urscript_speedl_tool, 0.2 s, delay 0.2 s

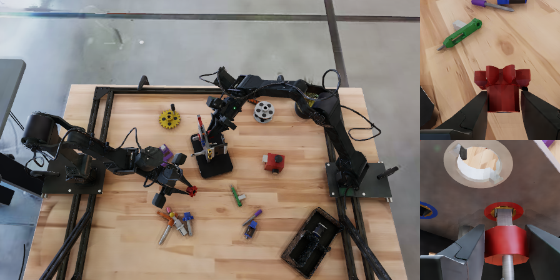R -2 943 447, -63 44 -64, -23 68 70, 26. L -76 964 249, 81 50 -30, -41 12 -90, 21. Camera 1030, 0 91 41, 100 0 0

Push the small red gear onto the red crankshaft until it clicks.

speedl(in_tool([0.000, 0.000, 0.000, 0.00, 0.00, 0.00]), a=5) # right
rq_move(255) # right
speedl(in_tool([-0.042, -0.075, -0.078, 0.17, -0.21, -0.35]), a=5) # left
rq_move(255) # left
